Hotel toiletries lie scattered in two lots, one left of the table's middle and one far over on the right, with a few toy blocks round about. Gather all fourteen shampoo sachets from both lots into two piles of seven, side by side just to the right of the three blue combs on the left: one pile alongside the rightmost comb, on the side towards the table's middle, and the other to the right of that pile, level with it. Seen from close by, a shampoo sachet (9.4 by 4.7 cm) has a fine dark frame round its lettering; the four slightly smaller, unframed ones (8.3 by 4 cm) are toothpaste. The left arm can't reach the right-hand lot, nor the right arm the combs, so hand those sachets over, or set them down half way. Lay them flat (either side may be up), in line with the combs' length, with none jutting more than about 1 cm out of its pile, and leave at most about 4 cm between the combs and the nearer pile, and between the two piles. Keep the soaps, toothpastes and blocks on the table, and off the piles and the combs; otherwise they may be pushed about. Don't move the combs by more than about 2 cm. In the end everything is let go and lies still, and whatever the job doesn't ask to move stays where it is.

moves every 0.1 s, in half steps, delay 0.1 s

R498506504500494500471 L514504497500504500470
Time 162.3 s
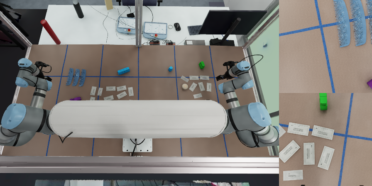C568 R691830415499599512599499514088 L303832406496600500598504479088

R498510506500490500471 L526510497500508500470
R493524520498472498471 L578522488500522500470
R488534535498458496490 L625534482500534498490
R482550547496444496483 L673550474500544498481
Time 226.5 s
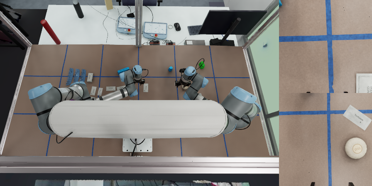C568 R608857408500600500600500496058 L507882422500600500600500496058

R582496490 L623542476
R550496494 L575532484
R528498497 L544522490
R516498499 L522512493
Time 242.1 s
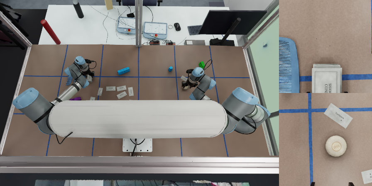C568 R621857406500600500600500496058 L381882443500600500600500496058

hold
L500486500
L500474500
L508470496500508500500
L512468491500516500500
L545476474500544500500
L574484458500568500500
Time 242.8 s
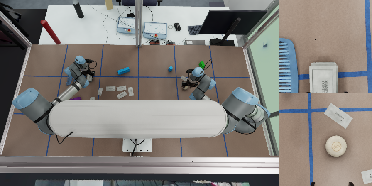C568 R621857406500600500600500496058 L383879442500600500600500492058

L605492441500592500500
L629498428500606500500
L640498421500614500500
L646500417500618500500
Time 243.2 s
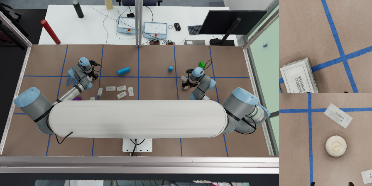C568 R621857406500600500600500496058 L394877437500600500591500459058

L650500415500620500500
L654498414500622500500
L654510416500622500500
L654520416500622500500
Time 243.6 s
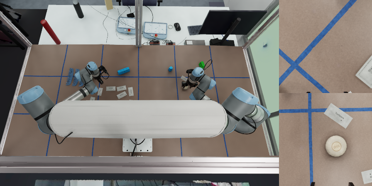C568 R621857406500600500600500496058 L412878427500600500561500421058

L640538423500610500500
L627554430500596500500
L596556447500568500500
L568554463500544500500
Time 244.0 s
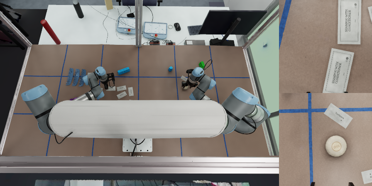C568 R621857406500600500600500496058 L429881417500600500519500402058

L541540476500524500500
L523526487500512500500
L512516493
L504508498
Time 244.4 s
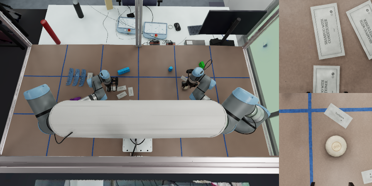C568 R621857406500600500600500496058 L435887414500600500504500400058

L502504500
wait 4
L498508502
L498514504
L498514504
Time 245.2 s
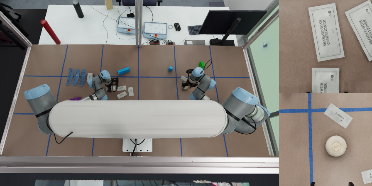C568 R621857406500600500600500496058 L436888414500600500504500400058

L498512504
L500508502
L500504502
L500502500500500500481
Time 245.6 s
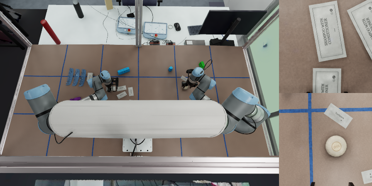C568 R621857406500600500600500496058 L436889414500600500504500400058

L500500500500500500481
L500498500500500500474
L500498500500500500474
L500486500500500500480
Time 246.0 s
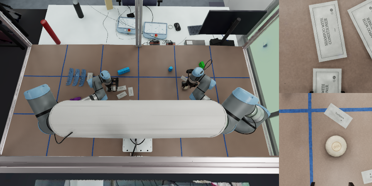C568 R621857406500600500600500496058 L436889414500600500504500400047

L500472500500500500482
L500450500500500500478
L498432500500500500479
L496442502500500500479
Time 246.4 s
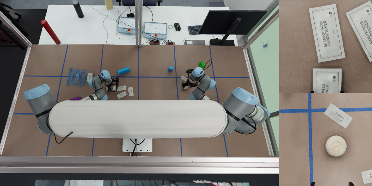C568 R621857406500600500600500496058 L436887414500600500503500400046

L496458500
L496474500
L496486500
L496492502
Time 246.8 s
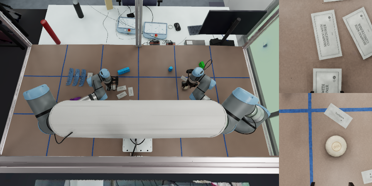C568 R621857406500600500600500496058 L436881414500600500503500400046

L496496502
L496498502
hold
hold
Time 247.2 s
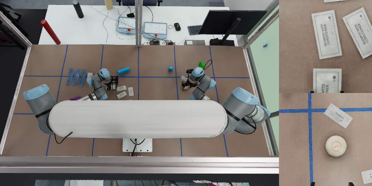C568 R621857406500600500600500496058 L436880414500600500503500400046

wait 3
L494500504500490500490
L488500509500482500490
L467500526500454500490
L448502541500430500490
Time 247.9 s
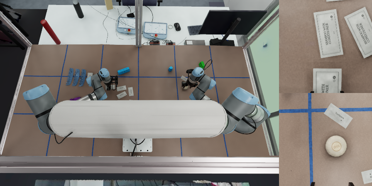C568 R621857406500600500600500496058 L435880415500600500507500400046

L429502557500408500490
L415502568500392500490
L405502575500384500490
L402500577500380500490
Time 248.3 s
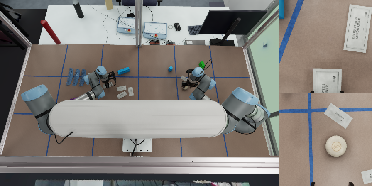C568 R621857406500600500600500496058 L428880421500600500540500408046

L398500579500378500490
L398500579500378500490
L398502579500378500490
L398502579500378500490
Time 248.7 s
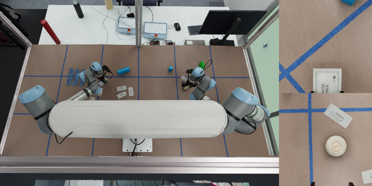C568 R621857406500600500600500496058 L416880430500600500579500439046

L407510573500390500490
L419516568500404500490
L440526551500432498490
L458534538500456498490
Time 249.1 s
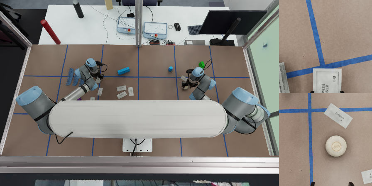C568 R621857406500600500600500496058 L404881439500600500598500481046

L475538523500476498490
L487540515500488500490
L494534508500494500490
L500530504
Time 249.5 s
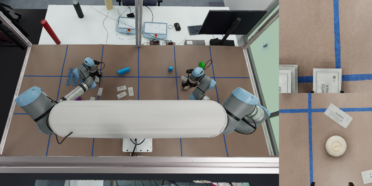C568 R621857406500600500600500496058 L400886442500600500600500495046

L504522500500498500514
L504516500500500500513
L504510500500500500513
L504506500500500500513
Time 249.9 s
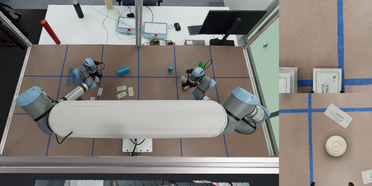C568 R621857406500600500600500496058 L399888442500600500600500496046

L504504500500500500512
L504502500
L504502500
L504502500
hold
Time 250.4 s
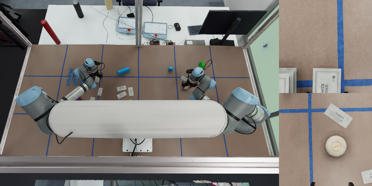C568 R621857406500600500600500496058 L400889443500600500600500497059

hold
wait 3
L498466500
L498432500
L497420484
